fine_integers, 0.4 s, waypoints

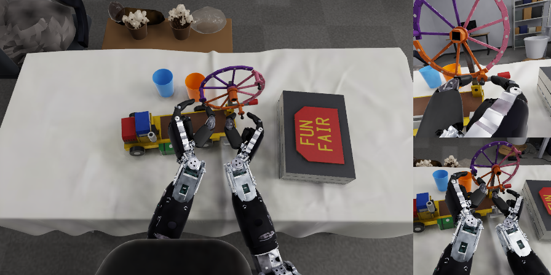R 483 -125 107, 99 13 0, 12 -98 -15, 31, tips 28 14 145, 16 67 142, 2 26 75, -14 30 76, -32 34 79. L 469 -11 183, 89 -43 15, 38 89 25, 32, tips -16 21 141, -5 76 137, 6 33 70, 22 35 69, 39 39 69. Camera 112 -23 772, 42 0 -91, -1 -100 0
48289,-12476,10672,-20940,229,-20757,3103,2812,1368,14454,1645,6720,14151,178,2640,7477,-1443,2962,7613,-3173,3367,7886,46934,-1126,18268,4904,13320,-1538,3155,-1578,2084,14105,-526,7584,13690,566,3313,6958,2206,3459,6858,3870,3867,6945

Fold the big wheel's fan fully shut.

50284,-12452,10570,-20972,224,-20904,2877,2813,1336,14461,1647,6740,14155,180,2645,7466,-1443,2963,7613,-3173,3367,7885,49270,-1676,18750,4902,13328,-1550,2915,-1578,2069,14108,-526,7595,13692,565,3314,6957,2206,3459,6857,3870,3867,6944
